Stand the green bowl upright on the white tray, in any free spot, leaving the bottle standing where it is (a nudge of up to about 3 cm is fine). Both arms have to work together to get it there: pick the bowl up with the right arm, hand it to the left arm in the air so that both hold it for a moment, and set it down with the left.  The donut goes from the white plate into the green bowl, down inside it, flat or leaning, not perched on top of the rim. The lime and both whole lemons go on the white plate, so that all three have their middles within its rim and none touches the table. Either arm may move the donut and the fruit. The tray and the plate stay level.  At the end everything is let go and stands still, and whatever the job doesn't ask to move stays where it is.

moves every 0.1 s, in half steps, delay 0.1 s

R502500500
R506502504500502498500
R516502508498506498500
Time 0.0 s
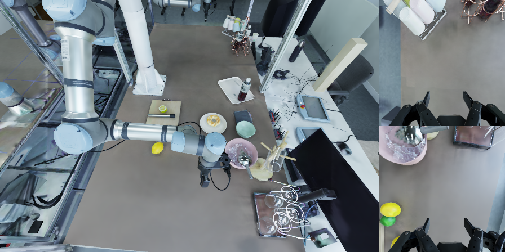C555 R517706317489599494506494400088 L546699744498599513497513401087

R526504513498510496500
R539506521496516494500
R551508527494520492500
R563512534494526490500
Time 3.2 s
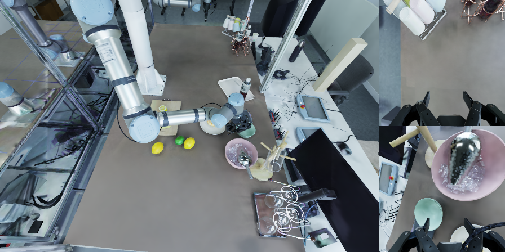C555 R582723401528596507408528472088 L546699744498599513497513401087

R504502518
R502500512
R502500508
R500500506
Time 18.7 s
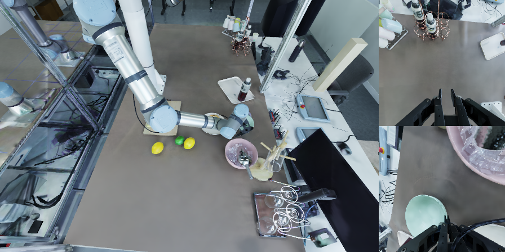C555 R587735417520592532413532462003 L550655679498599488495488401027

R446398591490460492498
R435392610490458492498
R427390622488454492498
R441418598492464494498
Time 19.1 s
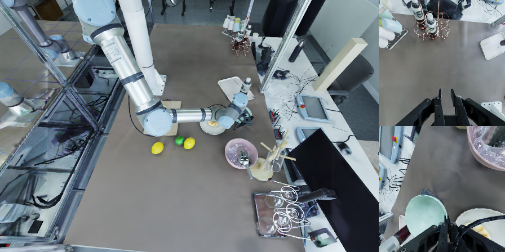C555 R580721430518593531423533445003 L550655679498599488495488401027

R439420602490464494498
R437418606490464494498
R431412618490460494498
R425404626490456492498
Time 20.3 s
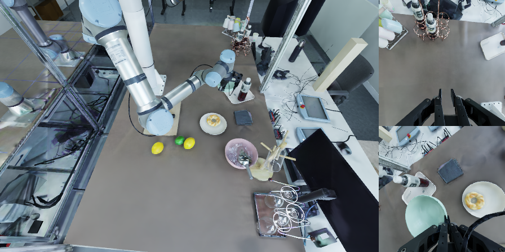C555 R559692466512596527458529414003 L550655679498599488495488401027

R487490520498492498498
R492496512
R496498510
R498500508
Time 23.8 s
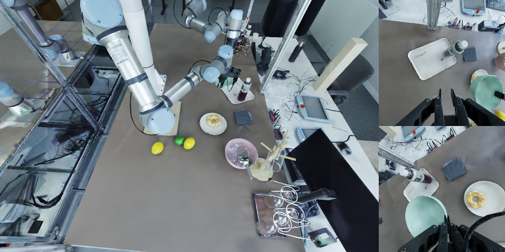C555 R558691468512596526461529413003 L573685516499597475492475404027

L434498358490498504500
L456498411494498502500
L475500453
L487500476
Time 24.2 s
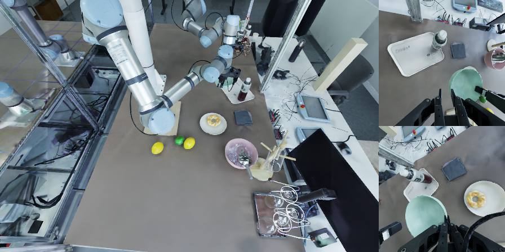C555 R558691468512596526461529413003 L565684500498596471493471405027

L492500488
L496502494
L496502496
hold
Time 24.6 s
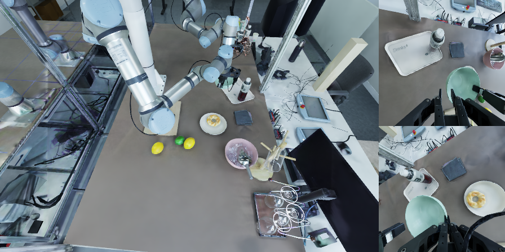C555 R558691468512596526461529413003 L564684499498596471493471405027

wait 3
R500490506
R500482512
R498472516
R498466518
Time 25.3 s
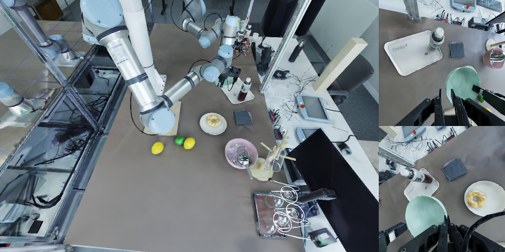C555 R558690469512596526461529413003 L564684498498596471493471405027

R500462516
R500462514
R500466510
R500472508
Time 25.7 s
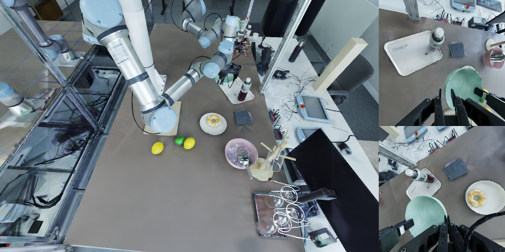C555 R558686471512596526461529413003 L564684498498596471493471405027

R500480504
R500488502
R500492500
hold
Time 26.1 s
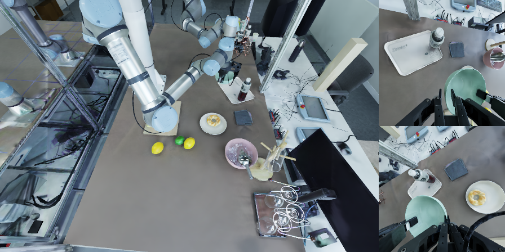C555 R558684472512596526461529413003 L564684498498596471493471405027

hold
hold
L502500500500500500472
L500500500500500500472
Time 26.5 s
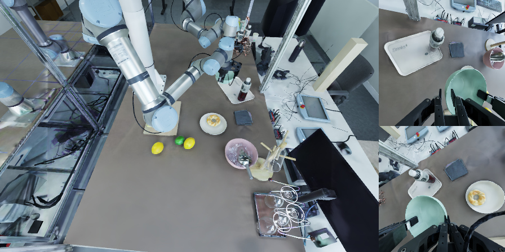C555 R558683471512596526461529413002 L564684499498596471493471405027

L500500500500500500472
hold
L500500500500500500481
hold
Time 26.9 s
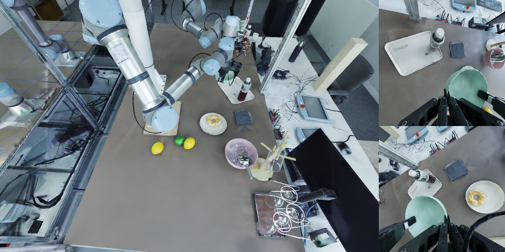C555 R558683471512596526461529413002 L564684499498596471493471405002

L500498498
hold
hold
L500496498
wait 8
R500502500500500502540
R500502500500500502540
R500502500500500502540
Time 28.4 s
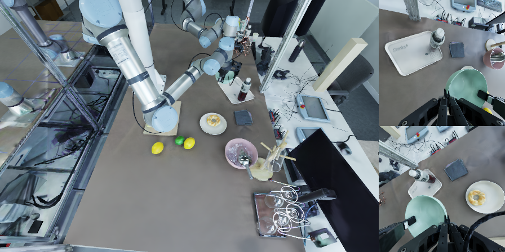C555 R558683471512596526461529413002 L564684499498596471493471405002

R500500500500500500540
R500484496500500500539
R498470492500500500525
R491444474490492502512
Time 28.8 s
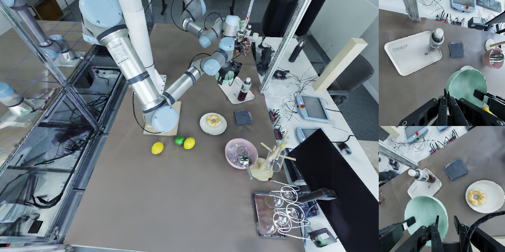C555 R557683471511596526461529413042 L564684498498596471493471405002

R487422458478482507512
R480410432466472509500
R476404413458464513500
R480424424466470511500
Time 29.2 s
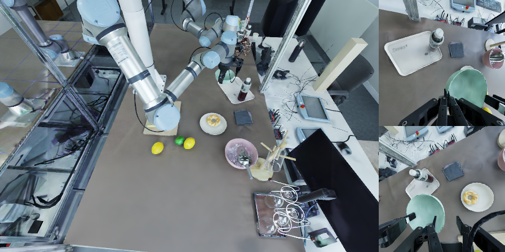C555 R556674466507598517467519407054 L564684498498596471493471405002

R485446444476478507500
R489466466486488504500
R496482482494494502500
R498490492
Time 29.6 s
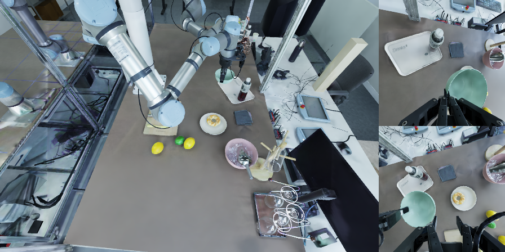C555 R554668459502600508475508404054 L564684498498596471493471405002

R500494496
R500496498
hold
hold
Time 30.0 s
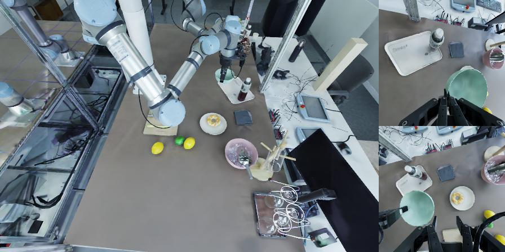C555 R554668459502600508476508403054 L564684499498596471493471405002

hold
hold
hold
hold
hold
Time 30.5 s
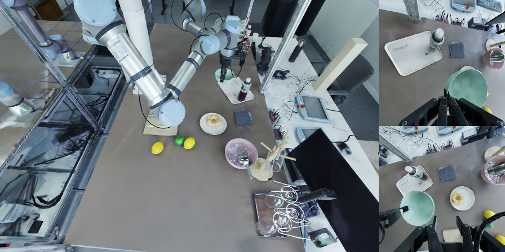C555 R554667459502600508476508403054 L564684499498596471493471405002

hold
R502512496
R508544488498498500500
R513590476
R517646458494496502500
R516700438492494502500
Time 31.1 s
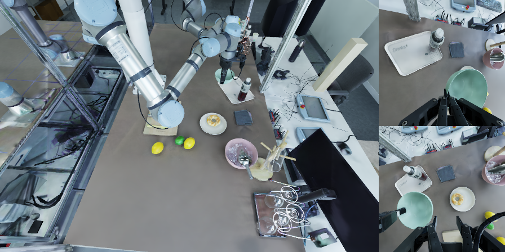C555 R556677456502600507476508403054 L564684499498596471493471405002

R508744418490494504500
R502700432492494502500
R488718416492494502500
R473726405492494502500
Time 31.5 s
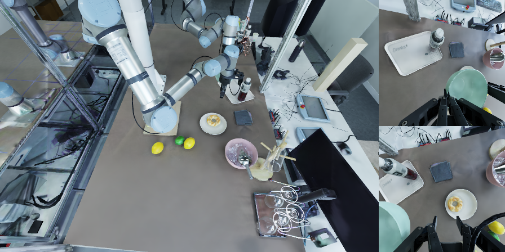C555 R557699448501600504478504402054 L564684499498596471493471405002

R457738391492494502500
R462688411494494502500
R454676409496494502500
R454650419496496502500
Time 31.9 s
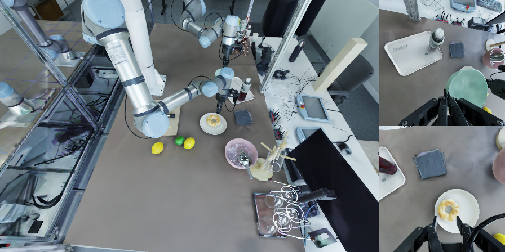C555 R553725437501600501481501402054 L564684499498596471493471405002

R460620431
R471584451
R481552470
R490528484
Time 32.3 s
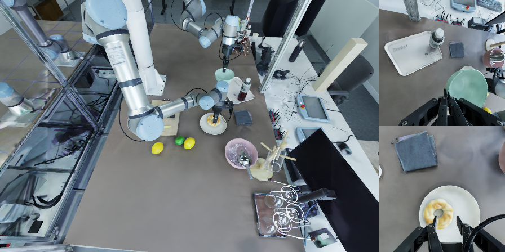C555 R548738429500600500482500402054 L564684499498596471493471405002

R494514494
R496506498
hold
hold
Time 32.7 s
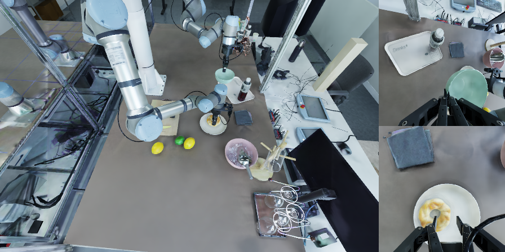C555 R547740428500600500482500402054 L564684499498596471493471405002

R502496502
R502496502
R502496502
R502496504
R502496504
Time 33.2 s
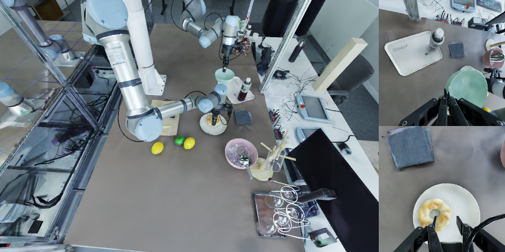C555 R547740428500600500482500402054 L564684499498596471493471405002

R502496502
hold
hold
hold
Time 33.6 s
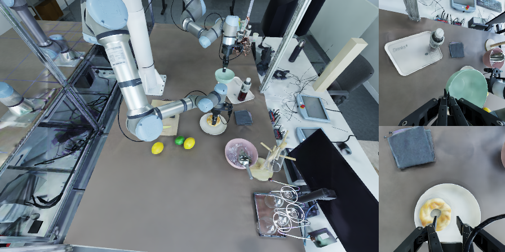C555 R548740428500600500482500402054 L564684499498596471493471405002

L508516510500498500497
L531554537500490500497
L562610578500480500497
L593670632502468500497
L583650618502472500497
L594680656502466500497
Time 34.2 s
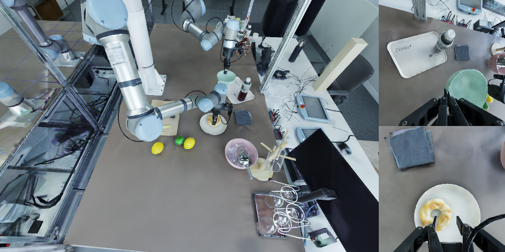C555 R548740428500600500482500402054 L572697508501596471501471404002

L597696686500462500497
L576660656500468500497
L575666674500466500497
L562652670500468500497
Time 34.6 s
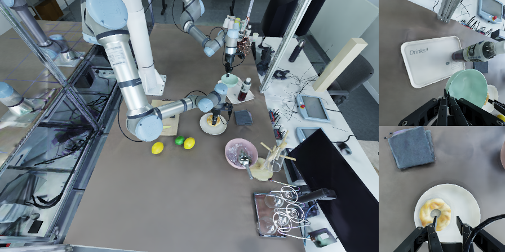C555 R548740428500600500482500402054 L582718527505596471515471405002

L550628651500472500497
L535590611500480500497
L520556572500488500497
L511530542500492500497
